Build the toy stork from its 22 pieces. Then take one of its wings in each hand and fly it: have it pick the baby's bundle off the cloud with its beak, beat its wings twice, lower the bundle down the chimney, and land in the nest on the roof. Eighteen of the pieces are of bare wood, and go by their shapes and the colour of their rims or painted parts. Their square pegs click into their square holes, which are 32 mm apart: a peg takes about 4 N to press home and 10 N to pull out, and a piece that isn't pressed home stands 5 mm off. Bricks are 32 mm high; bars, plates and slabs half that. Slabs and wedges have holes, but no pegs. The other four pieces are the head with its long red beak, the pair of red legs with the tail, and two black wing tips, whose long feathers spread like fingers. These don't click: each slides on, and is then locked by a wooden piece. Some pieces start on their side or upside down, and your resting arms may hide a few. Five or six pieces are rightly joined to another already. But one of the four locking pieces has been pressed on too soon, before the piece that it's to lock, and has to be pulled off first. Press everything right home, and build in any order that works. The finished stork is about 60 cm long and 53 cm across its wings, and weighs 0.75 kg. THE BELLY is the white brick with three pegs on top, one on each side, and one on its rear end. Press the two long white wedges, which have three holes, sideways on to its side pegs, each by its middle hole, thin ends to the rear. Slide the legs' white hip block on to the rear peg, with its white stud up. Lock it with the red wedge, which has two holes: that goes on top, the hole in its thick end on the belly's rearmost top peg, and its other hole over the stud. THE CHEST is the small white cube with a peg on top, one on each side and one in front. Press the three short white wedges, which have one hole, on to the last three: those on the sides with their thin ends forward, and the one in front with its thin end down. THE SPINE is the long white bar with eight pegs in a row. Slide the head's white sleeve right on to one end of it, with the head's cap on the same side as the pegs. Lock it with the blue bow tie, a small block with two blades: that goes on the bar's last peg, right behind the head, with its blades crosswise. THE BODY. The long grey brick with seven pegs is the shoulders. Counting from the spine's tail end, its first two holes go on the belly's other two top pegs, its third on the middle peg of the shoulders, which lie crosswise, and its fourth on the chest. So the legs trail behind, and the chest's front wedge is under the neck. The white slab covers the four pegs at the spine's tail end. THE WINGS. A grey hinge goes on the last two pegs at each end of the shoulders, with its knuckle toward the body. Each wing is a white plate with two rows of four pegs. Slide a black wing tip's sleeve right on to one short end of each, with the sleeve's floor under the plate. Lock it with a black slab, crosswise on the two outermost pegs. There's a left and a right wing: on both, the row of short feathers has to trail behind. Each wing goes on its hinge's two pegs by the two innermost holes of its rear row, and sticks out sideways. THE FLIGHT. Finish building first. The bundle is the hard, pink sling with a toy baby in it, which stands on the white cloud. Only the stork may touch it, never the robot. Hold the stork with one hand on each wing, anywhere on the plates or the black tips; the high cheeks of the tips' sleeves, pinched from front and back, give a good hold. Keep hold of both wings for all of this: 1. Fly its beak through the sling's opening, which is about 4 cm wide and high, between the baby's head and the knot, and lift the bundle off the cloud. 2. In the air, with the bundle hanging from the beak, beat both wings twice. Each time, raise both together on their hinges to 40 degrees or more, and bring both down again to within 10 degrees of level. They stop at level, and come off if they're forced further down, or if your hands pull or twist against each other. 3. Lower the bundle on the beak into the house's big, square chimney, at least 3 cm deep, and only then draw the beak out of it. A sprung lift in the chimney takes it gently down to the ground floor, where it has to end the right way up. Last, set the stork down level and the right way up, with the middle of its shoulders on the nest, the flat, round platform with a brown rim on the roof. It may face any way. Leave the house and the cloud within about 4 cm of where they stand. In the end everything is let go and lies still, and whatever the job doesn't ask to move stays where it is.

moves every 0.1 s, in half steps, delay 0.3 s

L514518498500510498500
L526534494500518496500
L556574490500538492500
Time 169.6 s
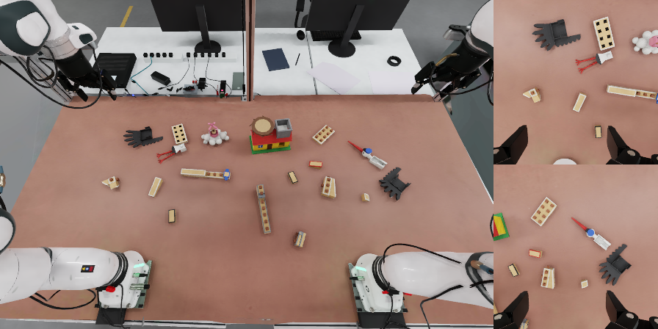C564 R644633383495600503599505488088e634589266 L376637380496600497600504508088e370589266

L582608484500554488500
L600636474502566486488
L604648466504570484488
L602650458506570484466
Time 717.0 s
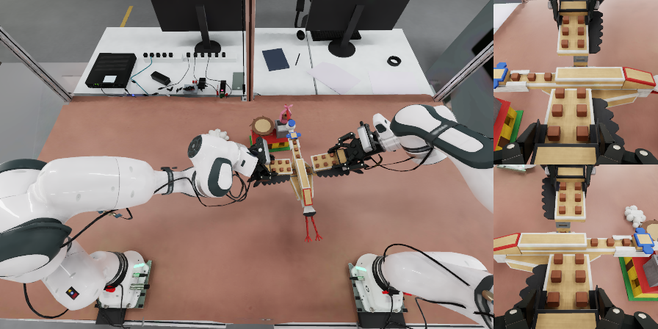C564 R582687352432573498487490599071e630588243 L526688345570569517514510401071e397596276

R496498498 L502496498
R496498498 L502498498
R496498498
R496498498
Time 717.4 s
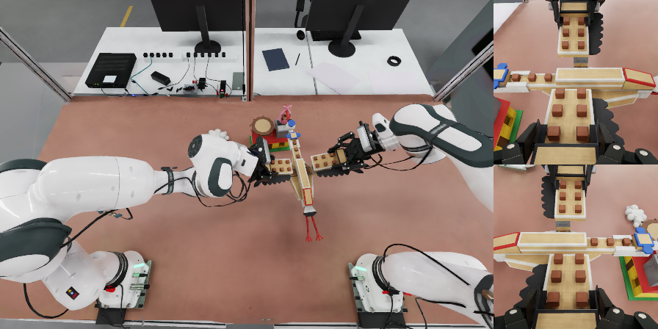C564 R582687352432573498486490599071e630588244 L526688345570569517515509401071e397596276

R496498498
R496498498
R496498498
R496498498
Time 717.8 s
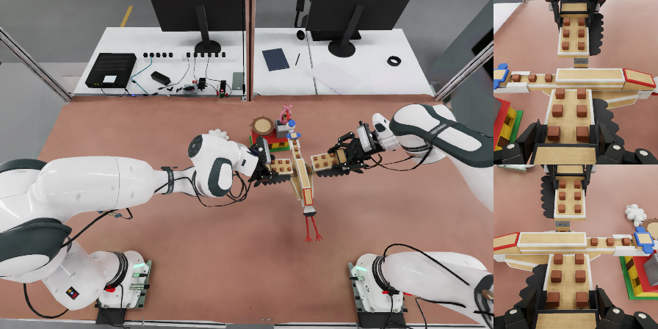C564 R582687352432573498487491599071e630588244 L526688345570569517515509401071e397596276

R496504498 L500502496
R496508498502498504490 L500506496500500504490
R496516498 L498514496
R496524496 L498522494
R496530498 L496530496
R496534500 L496536498
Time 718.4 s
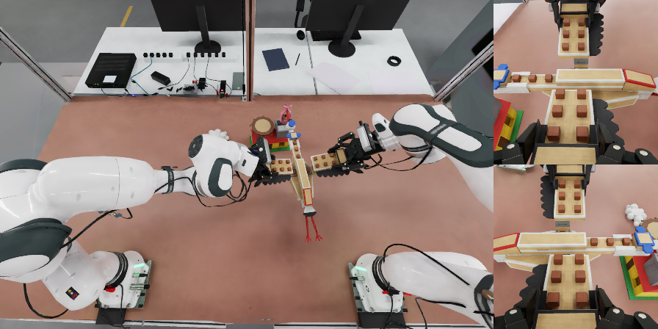C564 R582687352432573498487491599071e630588244 L526688345570570517515509402071e397596276

R496538502504500506490 L494540500
R496538502504500506490 L494542500
R496540502504500506490 L494544500
R496540502504500508490 L492546502
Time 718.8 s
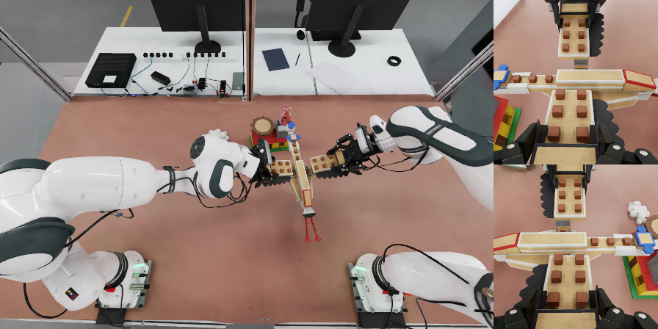C564 R582690352433574497487492599071e630588245 L527690344569570517515509402071e398597277

R494540502502502508490 L492546504
R496538502502502508490 L492542504
R496534502502502508490 L494538504
R498522502504502506490 L494528506
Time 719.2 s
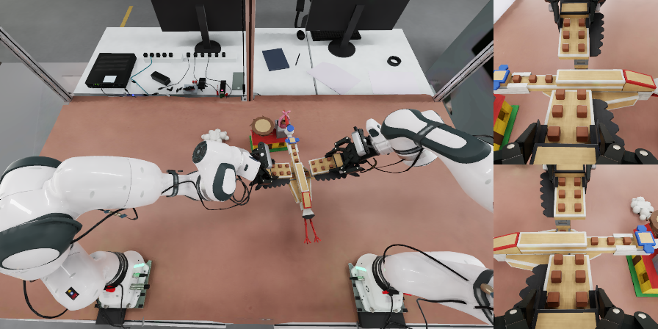C564 R582696352433574496486493599071e630588249 L527696344569571517516509402071e400598279

R498518502504502506490 L496524506
R498518502504502506490 L496522506500504500490
R498520502504502508490 L494524504
R496518502504502508490 L494522504
